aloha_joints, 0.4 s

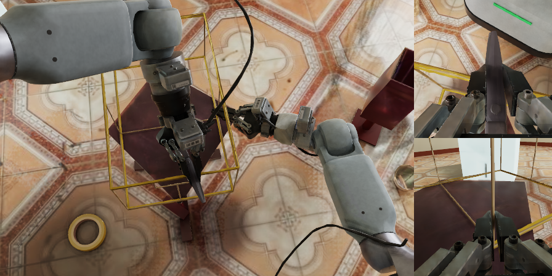R joints -28 70 -9 54 28 10 -60, 574 46 319, 21 96 -18, 98 -21 1, 5. L joints 126 67 -69 -83 -67 -31 80, 346 60 465, -61 -31 -73, -52 85 8, 16. Camera 127 4 1186, 39 6 -92, 14 -99 0
[2.192, 1.176, -1.207, -1.448, -1.170, -0.540, 1.389, 0.16, -0.492, 1.220, -0.151, 0.949, 0.484, 0.179, -1.054, 0.05]

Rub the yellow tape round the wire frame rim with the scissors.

[2.181, 1.161, -1.196, -1.465, -1.146, -0.554, 1.392, 0.00, -0.495, 1.217, -0.156, 0.947, 0.478, 0.172, -1.049, 0.00]
